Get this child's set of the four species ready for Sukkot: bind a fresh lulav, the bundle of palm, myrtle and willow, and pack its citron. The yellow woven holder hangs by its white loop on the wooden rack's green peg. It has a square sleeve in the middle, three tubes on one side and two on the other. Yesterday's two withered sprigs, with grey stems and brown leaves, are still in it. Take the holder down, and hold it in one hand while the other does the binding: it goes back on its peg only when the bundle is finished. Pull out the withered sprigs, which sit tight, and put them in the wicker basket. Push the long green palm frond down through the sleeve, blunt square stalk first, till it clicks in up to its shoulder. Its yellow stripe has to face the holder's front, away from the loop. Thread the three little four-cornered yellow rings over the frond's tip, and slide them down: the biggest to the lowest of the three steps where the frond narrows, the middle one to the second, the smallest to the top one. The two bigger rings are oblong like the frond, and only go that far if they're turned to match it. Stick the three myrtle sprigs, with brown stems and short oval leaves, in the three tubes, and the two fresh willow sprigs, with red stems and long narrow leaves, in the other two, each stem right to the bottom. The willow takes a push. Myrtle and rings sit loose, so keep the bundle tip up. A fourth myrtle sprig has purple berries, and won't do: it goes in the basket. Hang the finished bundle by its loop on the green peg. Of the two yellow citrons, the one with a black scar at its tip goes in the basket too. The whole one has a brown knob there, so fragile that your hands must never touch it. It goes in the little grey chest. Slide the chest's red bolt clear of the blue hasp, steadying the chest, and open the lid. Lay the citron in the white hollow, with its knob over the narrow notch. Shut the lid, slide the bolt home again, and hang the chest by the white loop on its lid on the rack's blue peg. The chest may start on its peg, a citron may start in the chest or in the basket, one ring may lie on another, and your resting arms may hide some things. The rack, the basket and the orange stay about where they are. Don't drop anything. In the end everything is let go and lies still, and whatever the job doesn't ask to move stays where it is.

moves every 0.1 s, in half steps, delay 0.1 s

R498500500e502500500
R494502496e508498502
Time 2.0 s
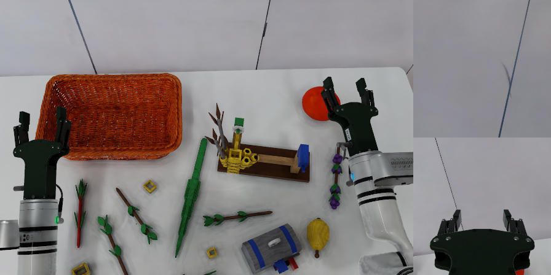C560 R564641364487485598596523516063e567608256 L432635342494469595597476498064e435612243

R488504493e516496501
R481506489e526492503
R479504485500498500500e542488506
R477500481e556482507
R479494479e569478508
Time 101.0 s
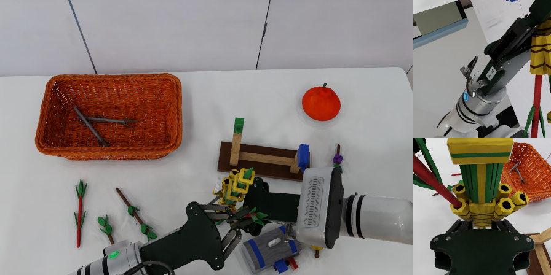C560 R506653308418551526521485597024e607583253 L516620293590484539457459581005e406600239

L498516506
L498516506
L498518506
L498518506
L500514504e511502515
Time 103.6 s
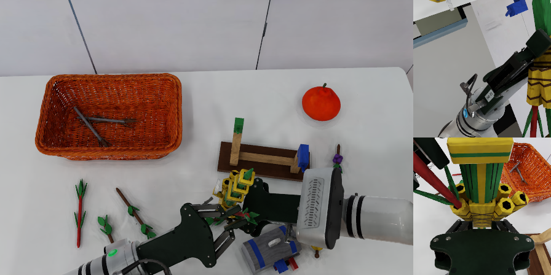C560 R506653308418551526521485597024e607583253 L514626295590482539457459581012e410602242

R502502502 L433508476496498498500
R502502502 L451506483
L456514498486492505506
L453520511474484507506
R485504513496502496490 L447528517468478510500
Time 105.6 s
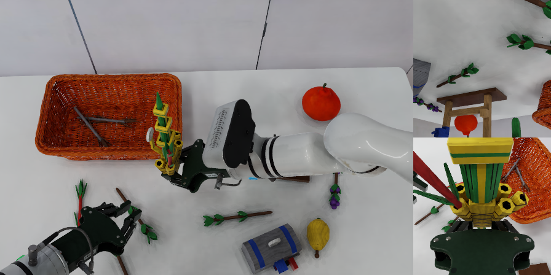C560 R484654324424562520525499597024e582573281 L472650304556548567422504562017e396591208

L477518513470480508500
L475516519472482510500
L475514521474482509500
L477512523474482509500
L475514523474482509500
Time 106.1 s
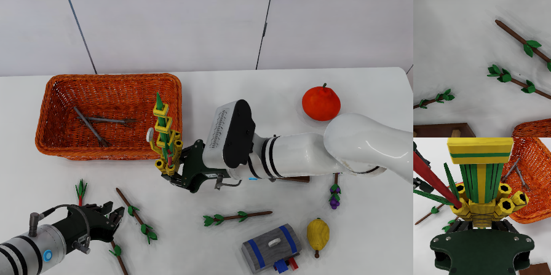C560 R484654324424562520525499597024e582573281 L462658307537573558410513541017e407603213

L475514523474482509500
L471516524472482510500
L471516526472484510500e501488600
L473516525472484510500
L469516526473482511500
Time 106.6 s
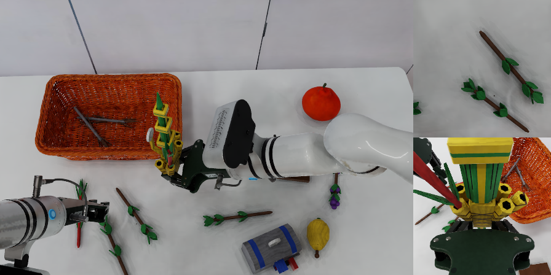C560 R484654324424562520525499597024e582573281 L453664311521589540403513520017e410604234

L469516526472482510500
L471518526472482510500
L469520528472482510500
L467518528474482509500
L469518528476484507500
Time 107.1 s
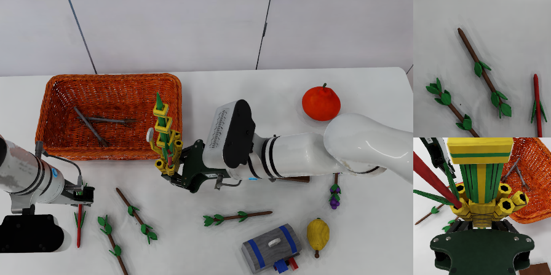C560 R484654324424562520525499597024e582573281 L443670315507598518400507501017e414599254

L475518525480486507500e527458563
L481514525486488505500
L491514521494494502500
L499514516
L505516510
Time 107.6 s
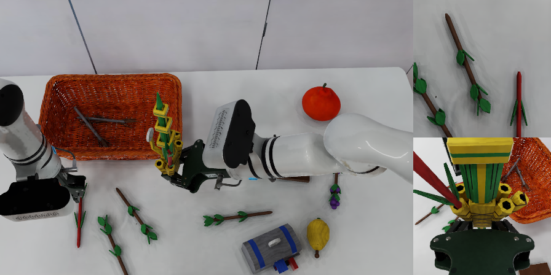C560 R484654324424562520525499597024e582573281 L436676318500600501401500488017e421590267

L504516508500500500500
L504514508
L505512510
L502514508
L502512506
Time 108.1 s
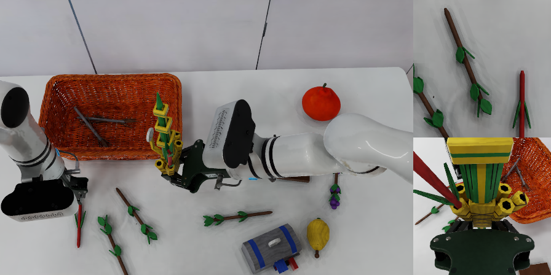C560 R484654324424562520525499597024e582573281 L435680319500600500401500487017e423590268

L504504508
L504500508
L504500508
L504500506
L504500506
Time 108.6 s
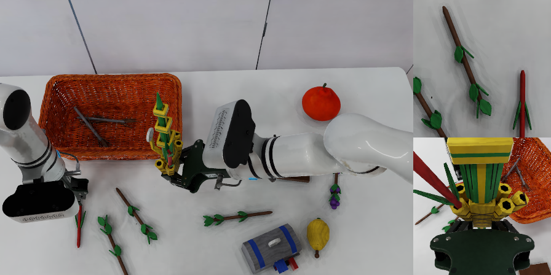C560 R484654324424562520525499597024e582573281 L435681319500600500401500487017e423590268

L502500504
hold
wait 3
L500506502
L500512502498500498500
L502516500
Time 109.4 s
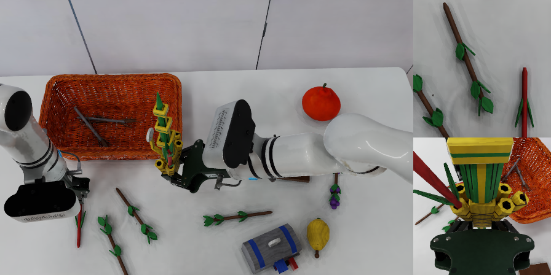C560 R484654324424562520525499597024e582573281 L436682319500600500401500488017e424591268

L504514502
L506516500
L504516500
L502516500
L500514500
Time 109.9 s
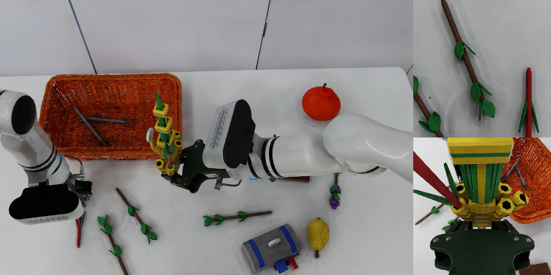C560 R484654324424562520525499597024e582573281 L436686320501600500401501488017e426591269

L502510500
L502510500
L500512500
L500510500
L500504500
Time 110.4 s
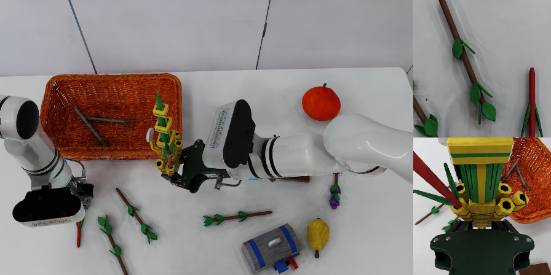C560 R484654324424562520525499597024e582573281 L436689319501600500401501488017e427591269

hold
L500502500500500498494
L500502500500500498494
L500502500500498498484
L502502500500498500487
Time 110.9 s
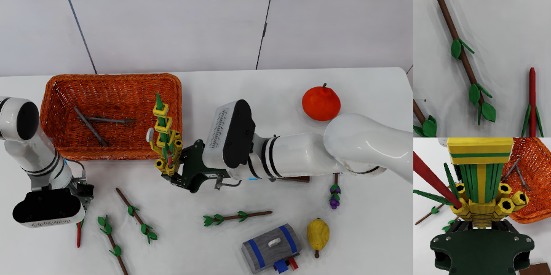C560 R484654324424562520525499597024e582573281 L436690319501600500401501488009e427591270

L500502500500500500495
hold
hold
hold
hold
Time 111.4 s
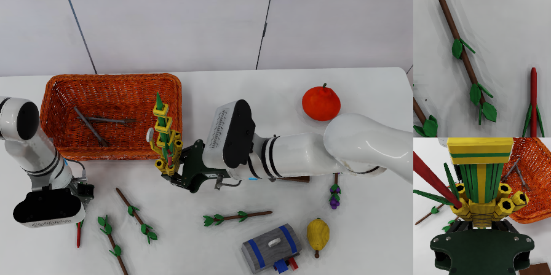C560 R484654324424562520525499597024e582573281 L436690320501600500401501488005e427591269

hold
L500480500
L500458500
L500436500506502498496
L500428498512502495496
L502438492522504493496
L507446490529506488496
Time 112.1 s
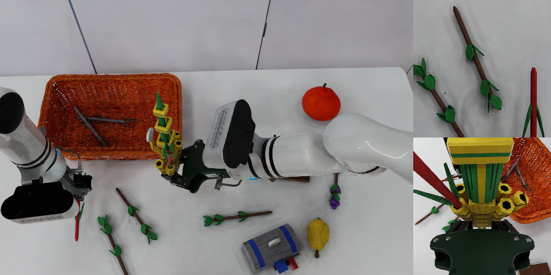C560 R484654324424562520525499597024e582573281 L439678320504600505401504489005e420592266

L507456486533506486496
L505458488533504486496e443520409
L509458489533504486496e451514411
L511456489533506486496
L511456489533506486496
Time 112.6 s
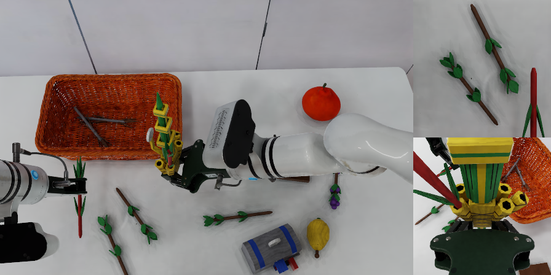C560 R484654324424562520525499597024e582573281 L444664319519591536402520500005e406599242

L510456491535506486496
L512456491535506486496
L515454489533504486496
L520452491533504486496
L522450491535504488496e505490410
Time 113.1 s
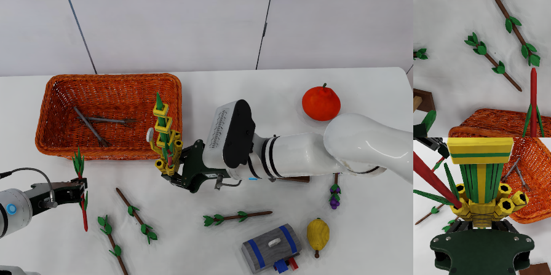C560 R484654324424562520525499597024e582573281 L448651317532573561406529515005e404601218

L524450491535504488496e505484416
L522446493536504490496
L522444495536502490496
L524442495538502490496
L524442495538500492496
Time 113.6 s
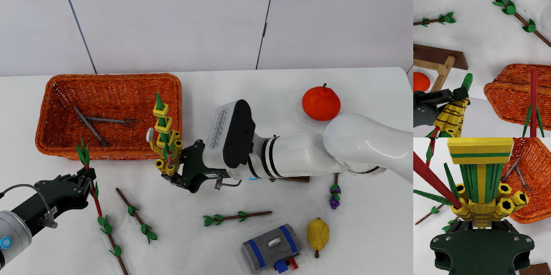C560 R484654324424562520525499597024e582573281 L456637316542545579410530530005e406598200

L520444497536498492496
L524442499536500494496e460466510
L522440501538500498496
L530434500542502502496
L530436500540500500496
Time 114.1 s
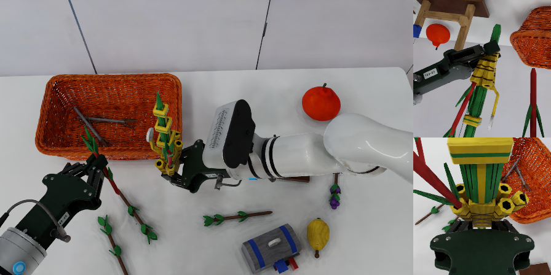C560 R484654324424562520525499597024e582573281 L464622315544515589411524540005e401593198

L534434500540500498496
L536434500540500498496
L538460506532500498496
L536486508522500499496
L530498508512500499496
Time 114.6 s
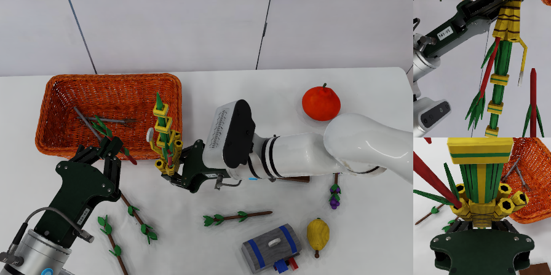C560 R484654324424562520525499597024e582573281 L471609315544488589411512545005e404598203

L520502507506500500496
L514512505
L510514505
L510510505
L510510503
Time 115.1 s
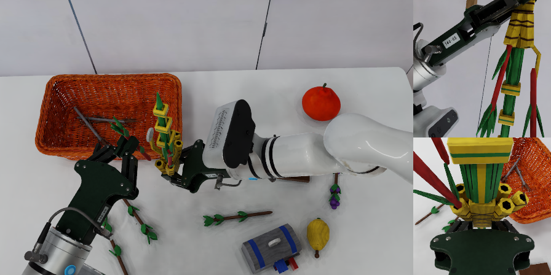C560 R484654324424562520525499597024e582573281 L476612317543483588411510545005e409603206

L510512503
L508510504
L506506504
L504502502
hold
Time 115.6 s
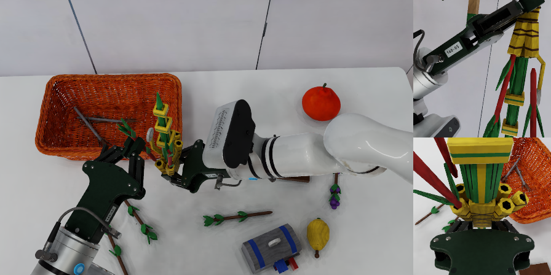C560 R484654324424562520525499597024e582573281 L478614318543483588411510545005e410605208

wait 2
L504508498
L506514498
L506518500
L506516502
L506518504
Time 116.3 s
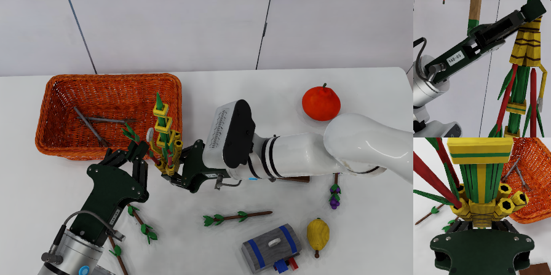C560 R484654324424562520525499597024e582573281 L479616318544483588412510546005e411605209

L504516504
L504516502
L504516502
L504518502
L504520502
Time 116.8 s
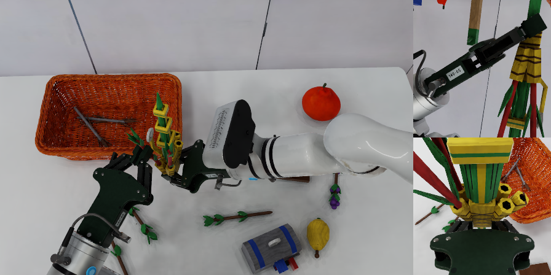C560 R484654324424562520525499597024e582573281 L480620318543483588411510545005e413607211

L504520502
L504516502
L504512502
L504514502
L504516502
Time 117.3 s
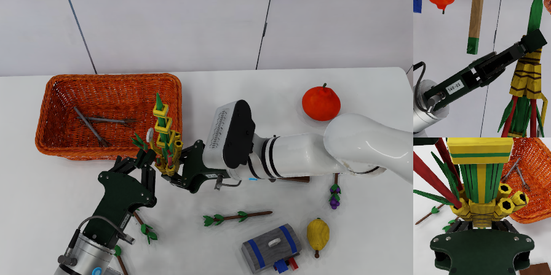C560 R484654324424562520525499597024e582573281 L480624319543482588411510545005e415608213

L504516502
L502514500
R498498498 L502514500
R498498496 L502514500
R498498498 L502514500
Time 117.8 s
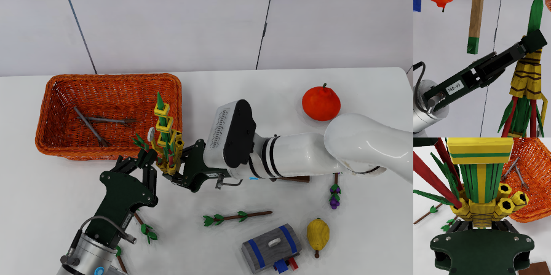C560 R484654325425563520526499597024e582573281 L481625319543481588412510546005e416609214

R496498498 L502514498
R496498498 L502514498
R498498498 L500514500
L500514500
L502514500498500502514
L502514500498500502507
L502514500
L500510500
L500510500
L500510500
L489510477
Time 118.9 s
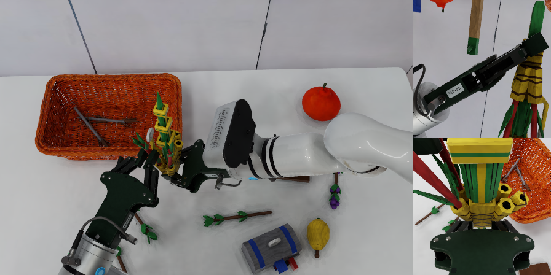C560 R484654324424562520525500597024e583573281 L481625319543481588411510545009e416609214

L478508455498500500500
L469516444496500498500
R502502504 L467514442494498494500
R502502502 L482520471481498487508
L498522500471498482508
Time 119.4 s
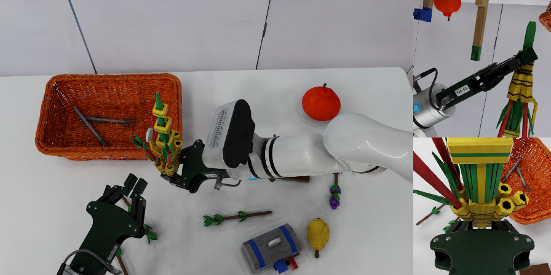C560 R483654324424562520525500597024e582573281 L477629309543483589412513545010e413606208

R516480491504492498490 L507520518469498480506
R527458483508484498490 L507524520469496480500
R537442484512478497490 L505518520473496481500
R541440486512478497490 L507514516475498483500
R541444484512480497490 L505510516479498485500
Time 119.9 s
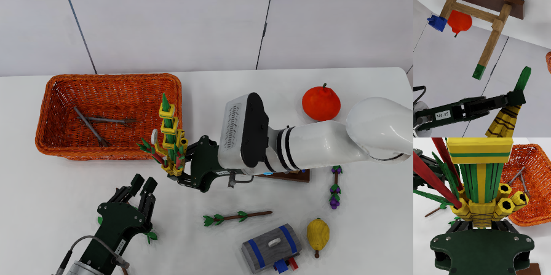C560 R487647321423562515515495599024e587567280 L478635311540501591416539537018e413605204

R541444484512480497490 L507512514479498485500
R543442482512478497490 L507512516477496483500
R541442484512478497490 L507510514479496485500
R541444482510480497490 L507510514479498485500
R539442480510478497490 L507512516479498485500
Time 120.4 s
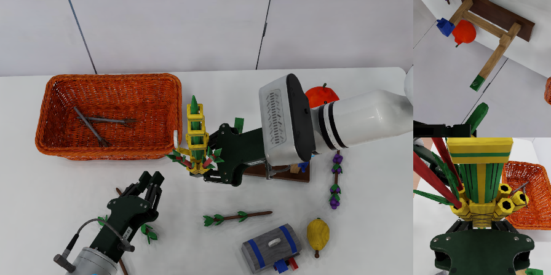C560 R497630315422562505493483598024e596557276 L481639315540516590422557525018e417606201

R539442482510478497490 L507510516479498485500
R537442484510480497490 L509510514479498483500
R539440482512480497490 L511510513479496483500
R537440482512478499490 L511510511479496485500e591516483
R537440482510478499490 L513508513479496483500
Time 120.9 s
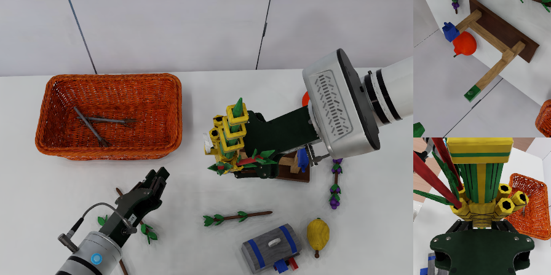C560 R505617310423564496475476594024e600549273 L482643318542527587428569513018e428609197

R537440482510480497490 L511510513477496485500
R535442482510480497490 L511508513479496487500
R533444484510480497490 L513510515477494485500e500512532
R533446484510482499490 L515516515473494485500
R519466489506490500490e506492492 L515518515471494490500
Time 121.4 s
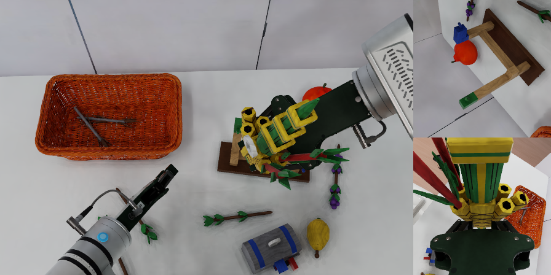C560 R513603305425565487457468585024e602541270 L485647320543539581441580493018e442612200

R508490498 L517518515471494486500
R504504500 L519514513473494487500
L521518509469492486500
L522516507469492488500
L522518507469490488500
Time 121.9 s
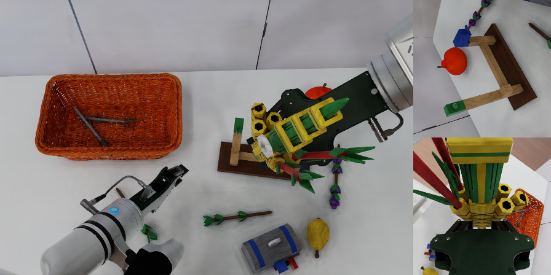C560 R516599304426566486454466582024e602540269 L490653322545555570454582465018e438615213

L524518505471490488500
L524518503469488488500
L526516501469488488500e491496563
L526514499469488490500e495492562
L522516497470486492500
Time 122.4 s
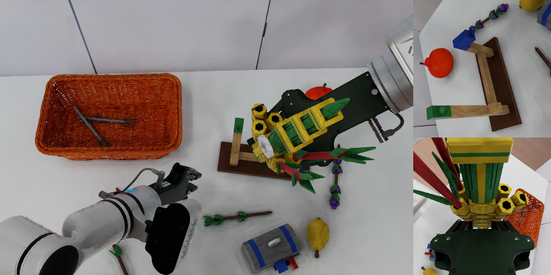C560 R516599304426566485454466582024e602540269 L496660322545570555472570434018e437615229

L526516495470486492500
L532514492469486490500e503486556
L532514492470486492500e501482558
L524516493470486494500
L526514493470486492500
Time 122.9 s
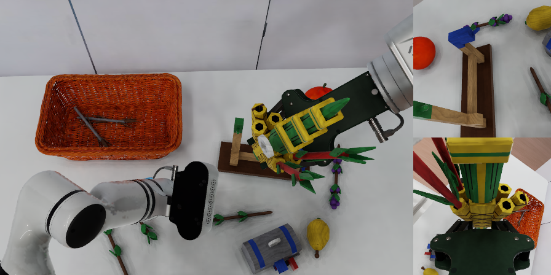C560 R516599304426566485454466582024e602540269 L502665319544581539488548413018e439612243

L531514488467484490500e503476552
L535514488467484490500e495472556
L524514497472486494500
L526514497470484492500
L530516490468484492500
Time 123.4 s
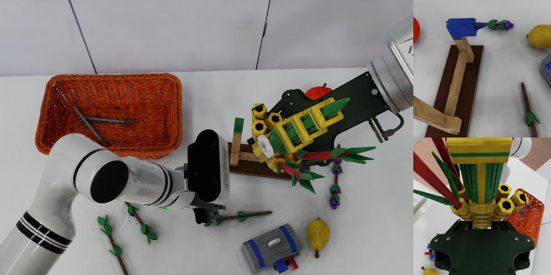C560 R516599304426566485454466582024e602540269 L508670316546586522503523403018e441607254

L533516488472486492500e502468544
L524508493484492493500e488474535
L503508510496496496500
L499516510
L504516504498498500500
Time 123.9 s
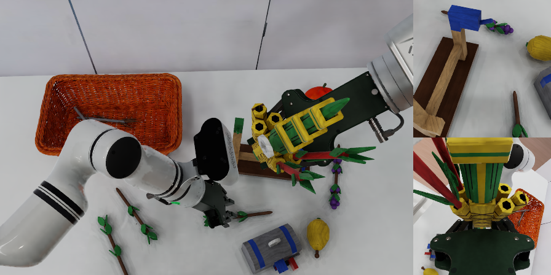C560 R516599304426566485454466582024e602540269 L513675313549587509514502401018e442602262

L508512502e489488515
L508510504e483486515
L499510510502498498500
L499510510500496498500
L502508504
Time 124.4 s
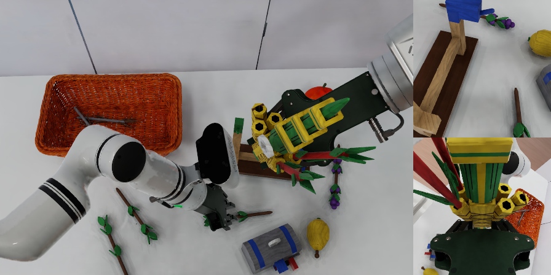C560 R516599304426566485454466582024e602540269 L513679313549587508514501401018e441600264

L504502504e494492508
L506498504e492492508
L499496510
L498498508
L500498504
